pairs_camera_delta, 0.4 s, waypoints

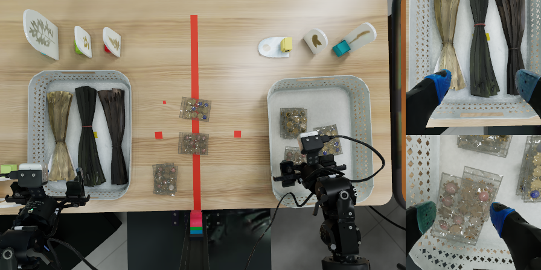R 239 68 787, -8 -23 97, 99 -17 4, 56. L -316 83 697, -1 -58 82, 100 0 1, 70. Camera 855, 1 0 -100

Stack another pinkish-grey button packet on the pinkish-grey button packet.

R: position x=+12 y=-5 z=+25 rotation rx=+0.5 ry=+0.7 rz=-0.3 grip=-40 | L: position x=+0 y=+0 z=+0 rotation rx=-0.1 ry=+0.0 rz=+0.0 grip=+1
